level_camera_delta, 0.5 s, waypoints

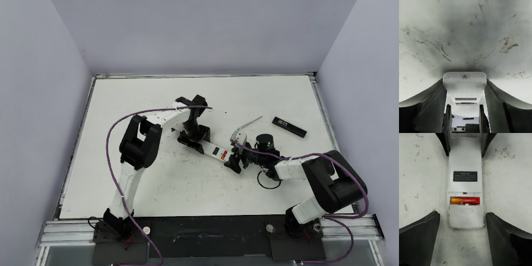R 112 917 450, -78 46 42, 47 -2 88, 63. L 4 935 511, 16 99 -7, 47 -1 88, 54. Camera 950, -1 85 52, 100 2 0

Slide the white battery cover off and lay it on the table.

R497504503498501501501 L500500500500500500482
